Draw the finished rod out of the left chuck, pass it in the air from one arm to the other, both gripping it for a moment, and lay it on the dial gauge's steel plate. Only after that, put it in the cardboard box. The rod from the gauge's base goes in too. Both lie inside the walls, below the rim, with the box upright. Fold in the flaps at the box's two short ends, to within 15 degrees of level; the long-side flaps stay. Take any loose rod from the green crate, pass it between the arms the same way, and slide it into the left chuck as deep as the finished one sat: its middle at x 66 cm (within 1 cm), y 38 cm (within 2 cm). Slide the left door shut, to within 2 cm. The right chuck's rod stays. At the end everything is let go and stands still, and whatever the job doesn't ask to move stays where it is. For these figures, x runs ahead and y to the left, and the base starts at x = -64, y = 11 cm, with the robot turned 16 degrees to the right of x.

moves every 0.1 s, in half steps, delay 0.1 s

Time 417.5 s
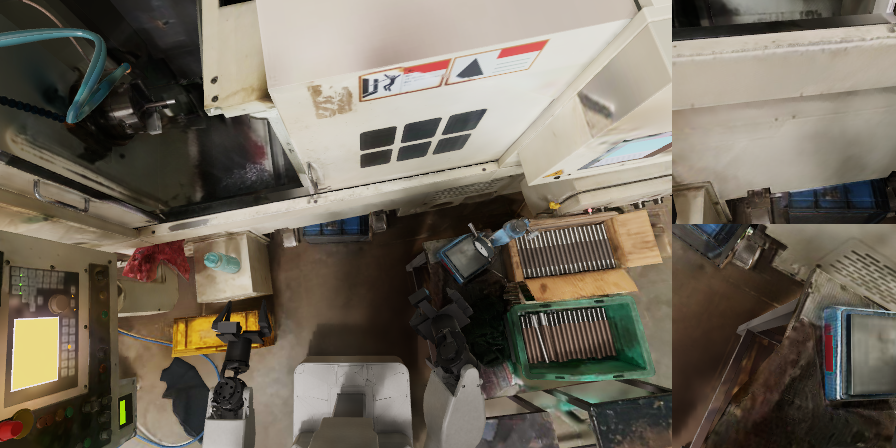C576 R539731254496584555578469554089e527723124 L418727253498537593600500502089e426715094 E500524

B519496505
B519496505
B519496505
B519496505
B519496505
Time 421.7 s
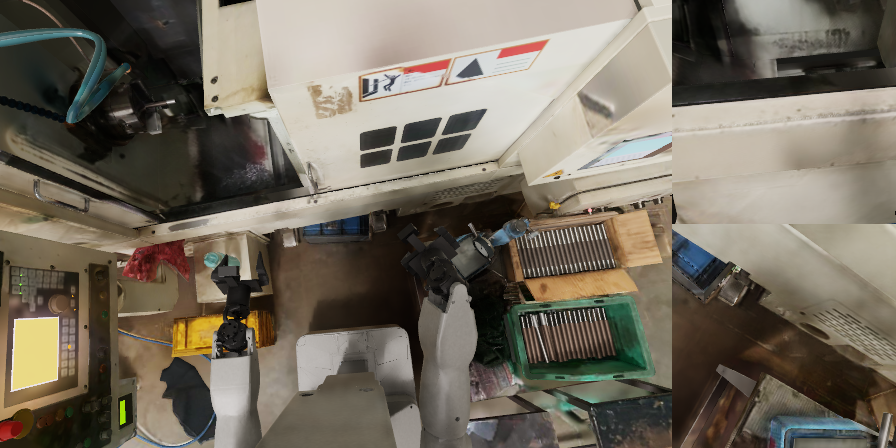C576 R534731291492584554574469560089e532723160 L413728284491537592600505507089e432716126 E490552

L497500546501508518500e481514544
L496500552501508520500e479514548
L496500556501510520500e478514552
L492498561502510522500e474514556
L491498563502510524500e472512560
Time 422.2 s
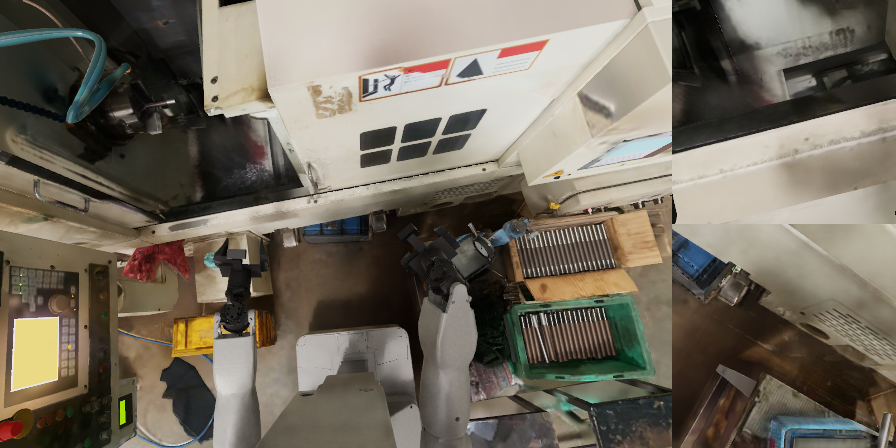C576 R534731291492584554574469560089e532723160 L412730295492536593598521500089e428720137 E490552

L491496567502510526500e473512564
L487496569500510528500e471510568
L485494573500510528500e469508570
L480490576500510530500e467506575
L478488576500510530500e468504577
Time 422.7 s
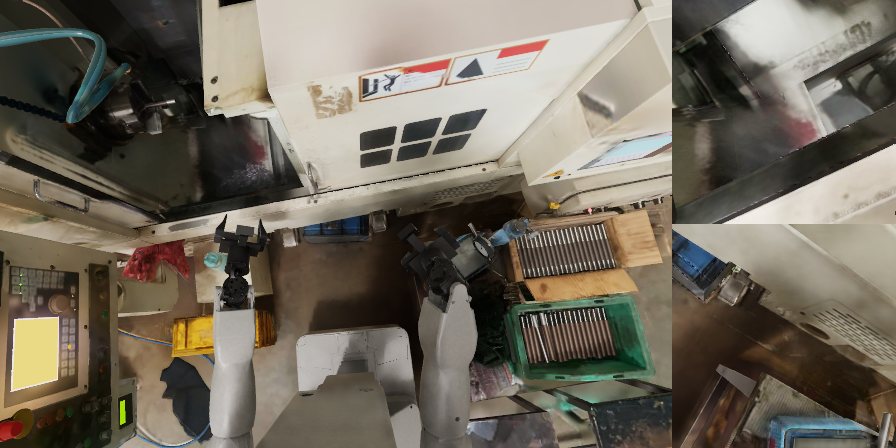C576 R534731291492584554574469560089e532723160 L410731311492535593589544491089e422723152 E490552

L476486578498510532500e468500577
L472486578496508532500e466496579
L468480579498508532500e466494581
L462478577498506532500e466490579
L459476575497506534500e466488579
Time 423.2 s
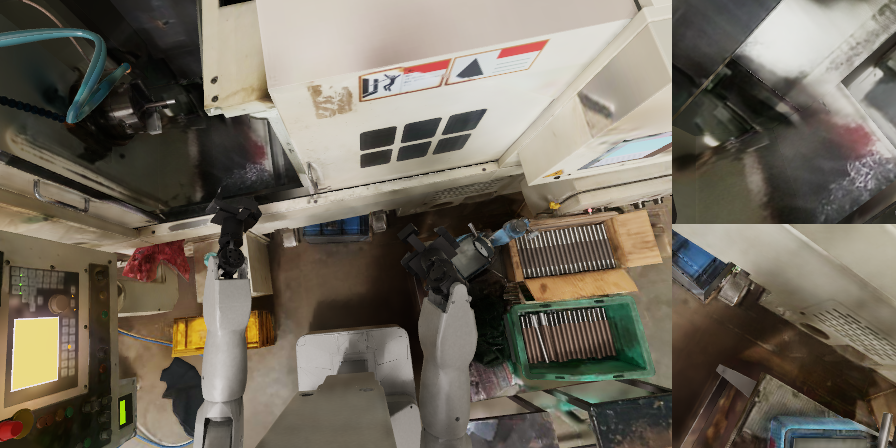C576 R534731291492584554574469560089e532723160 L403730329489535593573567483089e414724170 E490552

L459474575495504534500e468484579
L453468574496504532500e468482577
L449466570494502533500e467478575
L447466566494500533500e469476570
L447462564494500531500e469474568
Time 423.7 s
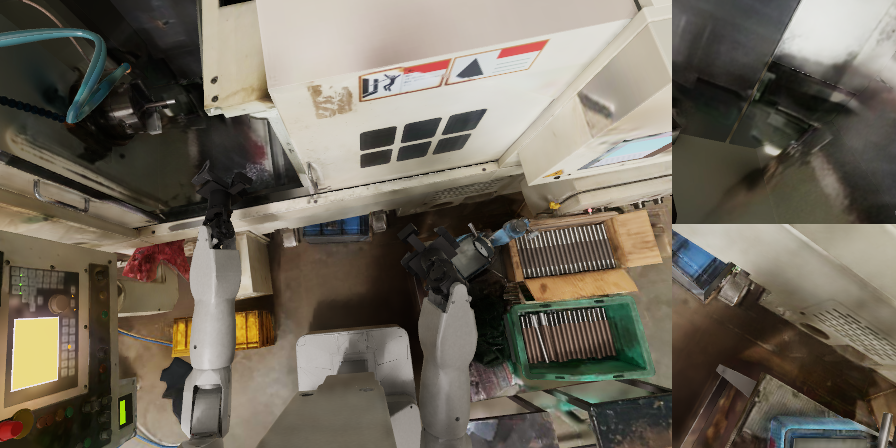C576 R534731291492584554574469560089e532723160 L392726346482536592549584477089e407721188 E490552

L444460560494500529500e471472566
L442458556494498529500e473470562
L444456552494498529500e474470558
L447458548494498527500e476470554
L447458542496498524500e475470548
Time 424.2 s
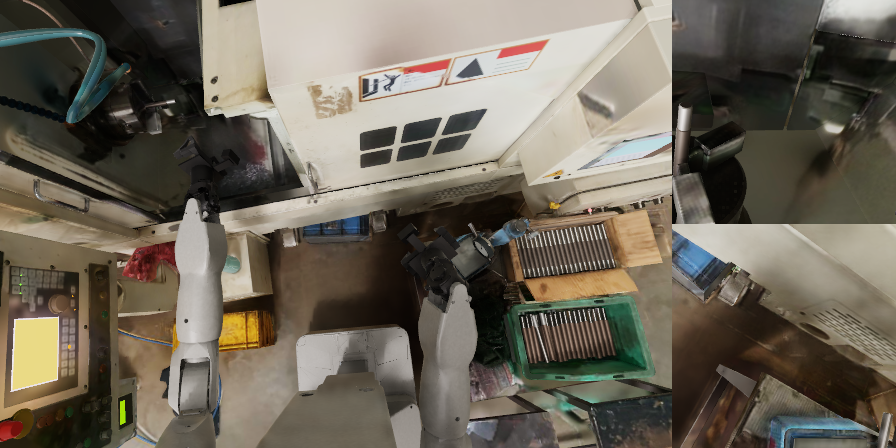C576 R534731291492584554574469560089e532723160 L379719359472536589527592471089e400715203 E490552

L447458536496496522500e477470544
L450460532495496518500e481472540
L456462529495496516500e483474537
L464466525495496516500e484476531
L469470520497498514500e486478525
